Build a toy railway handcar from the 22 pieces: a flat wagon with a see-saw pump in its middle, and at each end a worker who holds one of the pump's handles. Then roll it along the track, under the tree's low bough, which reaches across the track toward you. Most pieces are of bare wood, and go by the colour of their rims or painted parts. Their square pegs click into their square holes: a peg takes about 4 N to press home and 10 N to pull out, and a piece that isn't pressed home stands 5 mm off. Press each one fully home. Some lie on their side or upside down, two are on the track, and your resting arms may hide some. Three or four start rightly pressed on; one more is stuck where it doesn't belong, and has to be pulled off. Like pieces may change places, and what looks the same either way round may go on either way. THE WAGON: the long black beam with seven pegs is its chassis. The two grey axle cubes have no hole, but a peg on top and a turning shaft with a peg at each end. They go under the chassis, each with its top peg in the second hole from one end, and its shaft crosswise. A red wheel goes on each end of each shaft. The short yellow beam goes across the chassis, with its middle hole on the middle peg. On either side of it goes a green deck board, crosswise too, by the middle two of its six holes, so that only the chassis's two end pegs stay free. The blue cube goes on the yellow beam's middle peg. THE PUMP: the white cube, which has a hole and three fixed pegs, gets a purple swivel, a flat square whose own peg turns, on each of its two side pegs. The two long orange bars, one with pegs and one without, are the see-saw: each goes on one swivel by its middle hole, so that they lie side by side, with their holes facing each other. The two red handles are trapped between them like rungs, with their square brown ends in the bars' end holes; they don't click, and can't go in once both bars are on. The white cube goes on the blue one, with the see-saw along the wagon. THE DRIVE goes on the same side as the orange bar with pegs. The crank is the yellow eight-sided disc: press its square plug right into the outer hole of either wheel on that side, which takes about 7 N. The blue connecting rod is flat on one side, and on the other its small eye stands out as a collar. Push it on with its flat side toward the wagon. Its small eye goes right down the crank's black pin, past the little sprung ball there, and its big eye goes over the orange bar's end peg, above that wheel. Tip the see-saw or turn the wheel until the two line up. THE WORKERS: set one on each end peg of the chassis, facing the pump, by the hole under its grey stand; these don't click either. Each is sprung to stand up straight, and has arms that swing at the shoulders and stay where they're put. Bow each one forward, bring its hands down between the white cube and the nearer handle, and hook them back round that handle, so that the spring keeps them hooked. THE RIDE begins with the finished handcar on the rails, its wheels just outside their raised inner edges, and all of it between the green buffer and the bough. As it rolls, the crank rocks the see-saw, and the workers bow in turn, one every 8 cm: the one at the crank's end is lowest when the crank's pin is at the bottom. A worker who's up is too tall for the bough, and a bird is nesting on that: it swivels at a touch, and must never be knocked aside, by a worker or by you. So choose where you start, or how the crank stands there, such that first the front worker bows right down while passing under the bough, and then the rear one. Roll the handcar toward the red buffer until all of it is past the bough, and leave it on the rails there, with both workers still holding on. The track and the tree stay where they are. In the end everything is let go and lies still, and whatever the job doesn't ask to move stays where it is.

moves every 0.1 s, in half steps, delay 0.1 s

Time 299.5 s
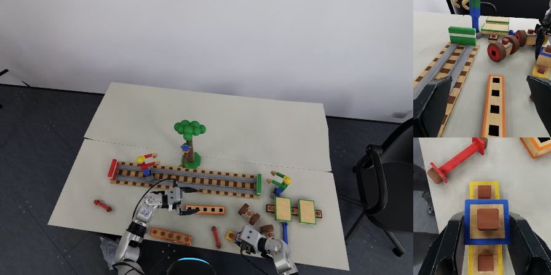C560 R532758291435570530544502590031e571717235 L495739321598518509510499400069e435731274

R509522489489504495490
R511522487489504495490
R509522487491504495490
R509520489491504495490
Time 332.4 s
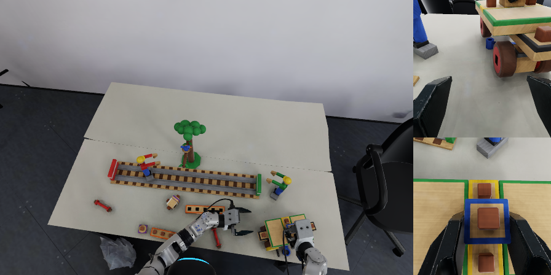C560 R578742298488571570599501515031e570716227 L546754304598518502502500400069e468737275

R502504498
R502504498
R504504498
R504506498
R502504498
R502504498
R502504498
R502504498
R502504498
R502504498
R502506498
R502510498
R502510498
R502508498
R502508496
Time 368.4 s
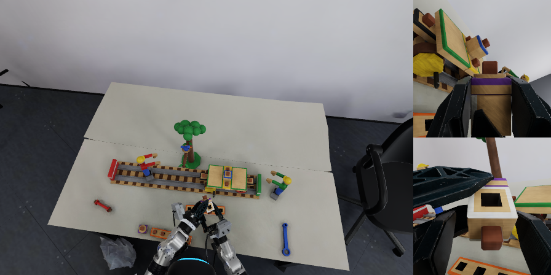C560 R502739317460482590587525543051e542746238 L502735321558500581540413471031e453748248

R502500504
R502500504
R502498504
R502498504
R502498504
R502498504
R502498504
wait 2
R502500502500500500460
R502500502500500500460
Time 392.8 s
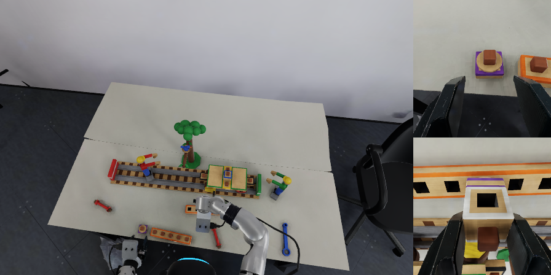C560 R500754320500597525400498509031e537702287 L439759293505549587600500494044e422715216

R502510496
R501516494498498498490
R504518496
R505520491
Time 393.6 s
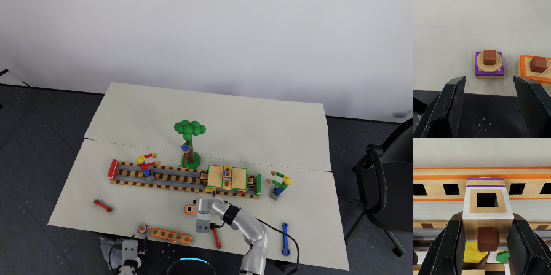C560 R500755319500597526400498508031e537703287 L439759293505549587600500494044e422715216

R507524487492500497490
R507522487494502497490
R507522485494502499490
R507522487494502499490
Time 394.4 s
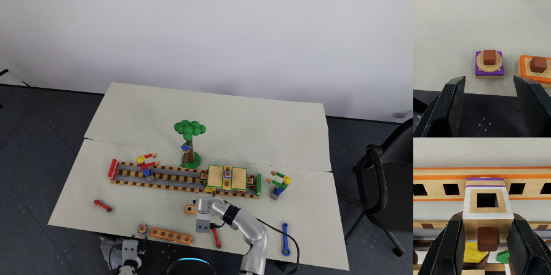C560 R500755319500597526400498508031e537703287 L439759293505549587600500494044e422715216

R507522487494502499490
R507522485494502499490
R507522485494502499490
R507522487492500499490
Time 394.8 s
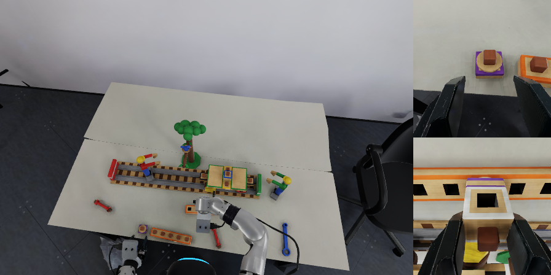C560 R500755319500597526400498508031e537703287 L439759293505549587600500494044e422715216

R507522487492500499490
R505522485492500499490
R505522485492502499490
R505522485492502499490
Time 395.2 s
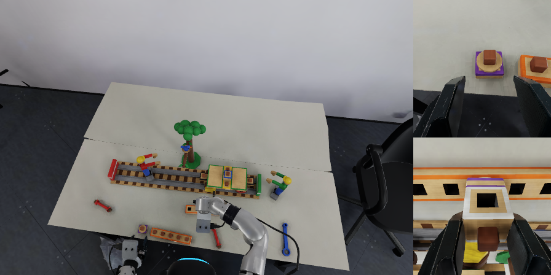C560 R500755319500597526400498508031e537703287 L439759293505549587600500494044e422716217

R503508494498502500490 L502510516
R500496504502502502490 L505522530502500500500
R500498502500502500522 L503530534
R500500502500502500522 L501530526
R500500500500500500519 L500524520
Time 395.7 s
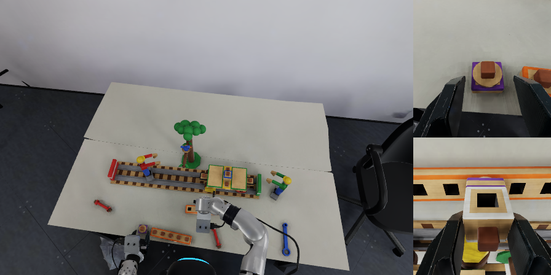C560 R501755320500597526400498509048e537703287 L440762299506547588600499493044e422720220

L500520516
L499514508
L498508502
R500486496
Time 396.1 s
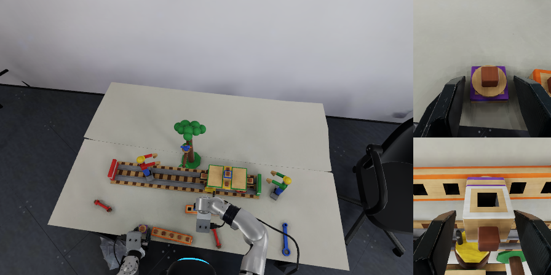C560 R501755320500597526400498509052e537703287 L440764301506548587600500493044e422723223

R499474492
R499466492
R497466490
R497472492
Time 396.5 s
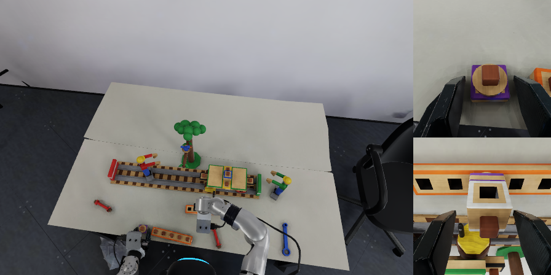C560 R501751319501596527400499508052e538701287 L440764301506549587600500494044e422723223

R497480494
R498482496e502478500
R498480496e502476500
R500482496
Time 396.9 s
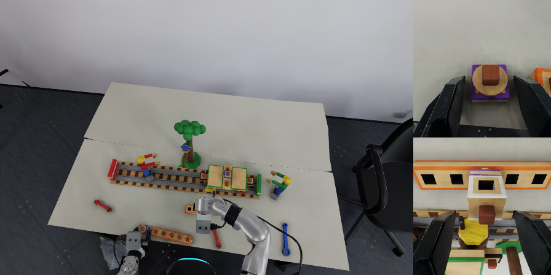C560 R501747318501596527400499508052e539699287 L440764301506549587600500494044e422723223

R499486492
R499486494
R500490496
R498494498
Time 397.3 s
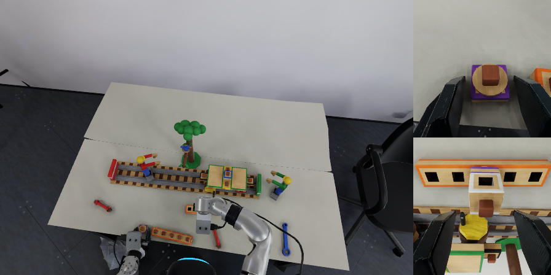C560 R501746317501596526400499507052e539697287 L440765301506549587600500494044e422723223

R500494502
R498494502
R498494500
R498494500
R498494500
R500494500
R498494500
R498496500
R498496500
R498496500
R498496500
R506474481506492503478 L500500500500500500460
R514454460515480505478 L500500500500500500460
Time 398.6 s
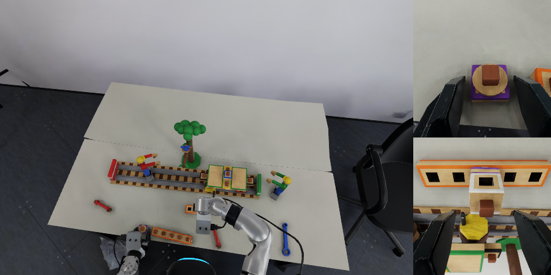C560 R501746317501596527400499507047e540696286 L440765301506549587600500494038e422723223

R511458465512482503487 L500500500500500500470
R507474451512480503500 L500500500500500500471
R514484440512482503500 L500500500500500500471
R520484440514482503500e547476467
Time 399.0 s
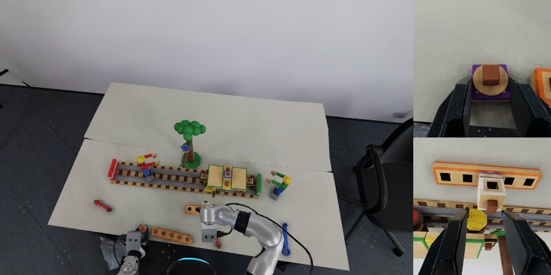C560 R505740308496594534400497496031e548693282 L440765301506549587600500494030e422723223

R518498436514480501500e541480468
R521512432512480501500
R522522434508484501500
R520532440510484501500
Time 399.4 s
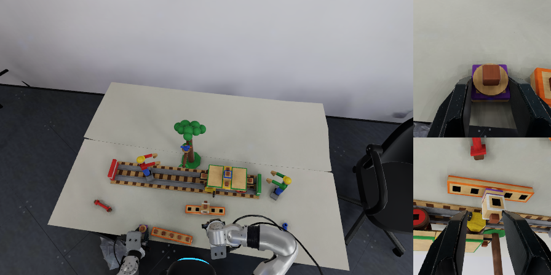C560 R509740297491591540401497484031e556691277 L440765301506549587600500494030e422723223

R517540448510484501500
R517540452510484501500
R509526471508490501500
R505526485506492501500
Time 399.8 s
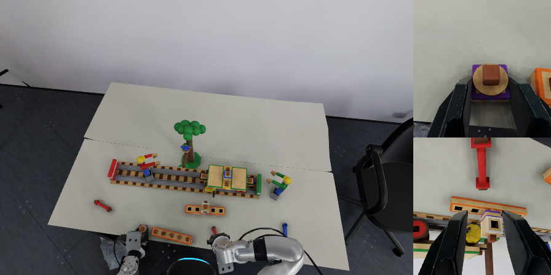C560 R512746290488589544403498477031e561695273 L440765301506549587600500494030e422723223

R503532494504496502500
R503534494502496500500
R502528496502496500500
R500524496
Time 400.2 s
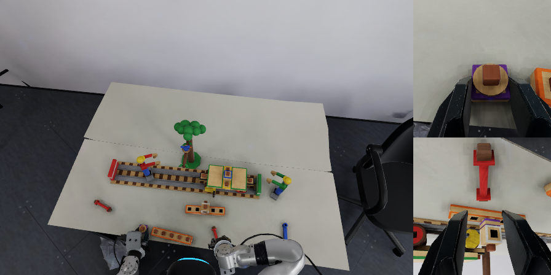C560 R512751288486588546403498474031e562699272 L440765301506549587600500494030e422723223

R502524496502496500500
R501522494
R501520494
R501520494500498500500
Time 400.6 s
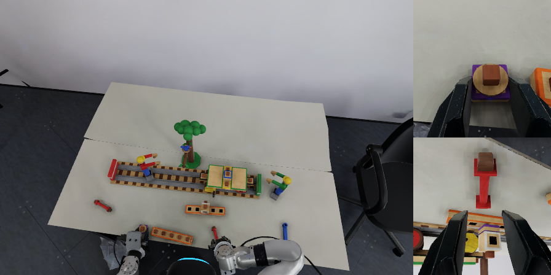C560 R513754288485587547404498472031e562702272 L440765301506549587600500494030e422723223

R502516496
R502510496
R499506494
R499506492
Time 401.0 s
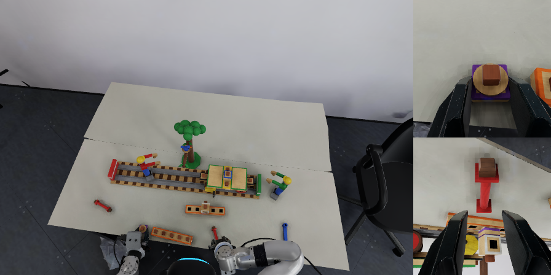C560 R513755289485586548404498472031e562703272 L440765301506549587600500494030e422723223

R499506492
R501504494
R501504494
R499504494
R501504494
R501504494
R502502496
R502502496
R502502496
R502502496
R502502496
R502502496
R502502496
R499518506 L500484500
R496534517 L500468500
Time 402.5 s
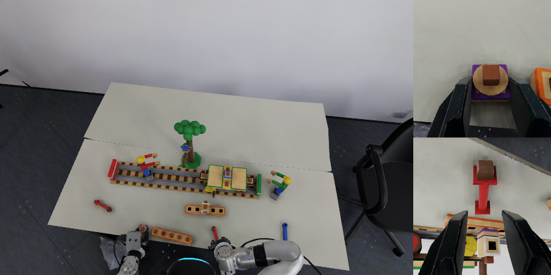C560 R512756288484587547404498472031e562704272 L440764300505549587600499494030e421722223

R496540520 L511444505502512500490
R496538520 L521428512502522500490
R497530514 L534436517502534500490
R497524512 L542450520502540500490
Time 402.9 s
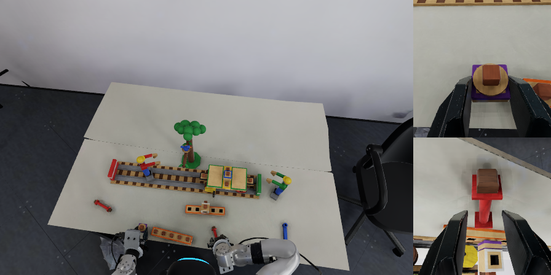C560 R511762291484587547404498472031e560706273 L442757301512550586599500486030e418717224

R501514506 L544466522502542500490
R500506502 L546472520502544500490
L544478520502544500490
L542484520500542500490
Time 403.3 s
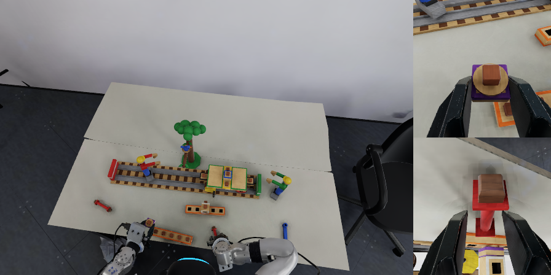C560 R511764293485587547404498472031e560708274 L450751304535549580592500461030e414713231

L544486522500542500490
L546490520498542500490
L544492518498542502490
L544494516496542502490
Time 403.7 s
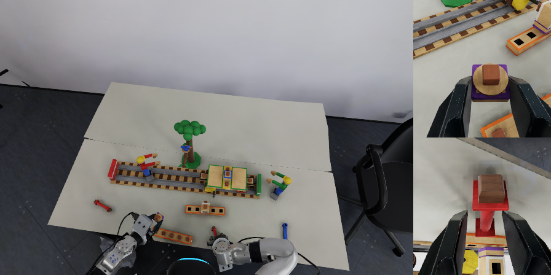C560 R511764293485587547404498472031e560708274 L460747308557548567576501435030e412711241

L544496516496542502490
L544498516496542502490
L544502516496542502490
L544504516494542505490
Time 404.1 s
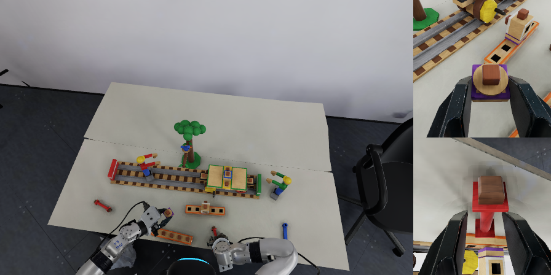C560 R511764292485587547404498472031e560708273 L470744311574547549555500417030e414713252

Re503508494 L544504518494542505490
Re503508494 L542504518495542507490
R498498504 L540504518496542504490
R501496508 L538502520496540504490
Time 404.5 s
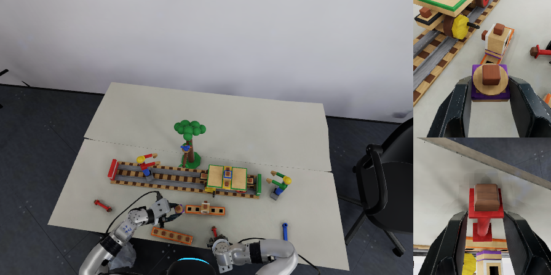C560 R511764292484587546404497471031e560709273 L479743314584548526530499405030e418717263

R503498506 L522502516498526504490
R502498504 L518498516500522504490
R502498504 L517494514502520504490
R502498504 L524488520504522502490
